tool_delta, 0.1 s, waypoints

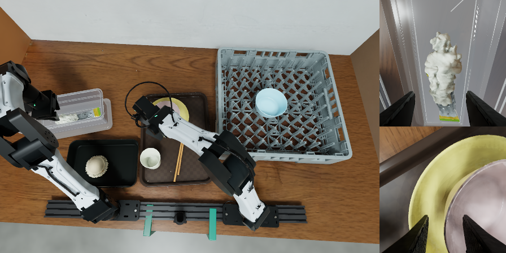R -116 785 295, -15 94 31, 46 -21 86, 37. L -522 749 331, 2 100 -3, -21 3 98, 48. Camera 841, 1 94 35, 100 -1 0

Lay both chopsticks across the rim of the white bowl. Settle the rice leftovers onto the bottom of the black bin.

R521512428497508514509 L481482424490504514540
